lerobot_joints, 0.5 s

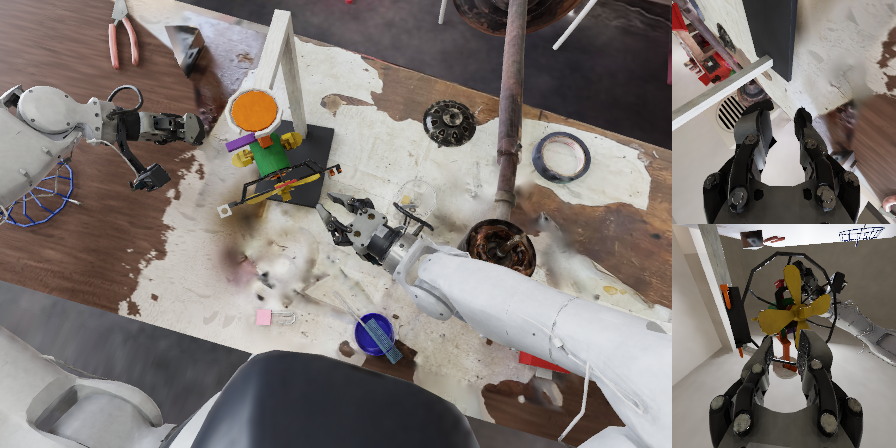R joints -133 73 120 -117 -154 1 42, 413 79 191, 39 91 -17, -92 39 2, 28. L joints 135 28 -114 -71 105 21 53, 510 384 135, 41 -66 -63, -5 67 -74, 23. Camera 203 4 833, 27 7 -96, 26 -97 0
{"right_j1.pos": -132.7, "right_j2.pos": 73.0, "right_j3.pos": 119.9, "right_j4.pos": -117.3, "right_j5.pos": -154.0, "right_j6.pos": 0.7, "right_j7.pos": 41.9, "right_grip.pos": 23, "left_j1.pos": 135.2, "left_j2.pos": 27.9, "left_j3.pos": -113.6, "left_j4.pos": -71.3, "left_j5.pos": 105.2, "left_j6.pos": 20.9, "left_j7.pos": 53.5, "left_grip.pos": 19}

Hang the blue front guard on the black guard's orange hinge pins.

{"right_j1.pos": -132.7, "right_j2.pos": 73.0, "right_j3.pos": 119.9, "right_j4.pos": -117.3, "right_j5.pos": -154.0, "right_j6.pos": 0.7, "right_j7.pos": 41.9, "right_grip.pos": 23, "left_j1.pos": 124.2, "left_j2.pos": 21.3, "left_j3.pos": -105.3, "left_j4.pos": -76.9, "left_j5.pos": 117.3, "left_j6.pos": 13.8, "left_j7.pos": 47.5, "left_grip.pos": 19}
